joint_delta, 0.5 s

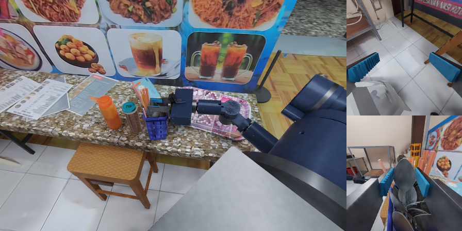R joints 94 -81 90 95 -97 41 -70, 530 -299 210, 77 64 -6, 64 -77 -4, 37. L joints -81 -95 98 -77 28 22 -25, 580 421 -158, 75 1 -66, -1 -100 -3, 91. Torso joints 557. Base. Head -42 50. Camera 133 -55 682, 48 -43 -76, -67 -74 -1

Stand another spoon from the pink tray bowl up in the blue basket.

R500500501495500501496463 B500500500
